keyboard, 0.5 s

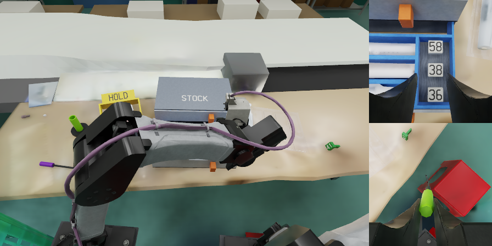R 448 294 192, 62 63 47, 65 -8 -75, 17. L 147 509 361, 2 53 85, 100 -4 0, 39. Camera 628, 2 77 64, 100 -2 0

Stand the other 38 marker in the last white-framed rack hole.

R> d1 x17 L> f15 w2
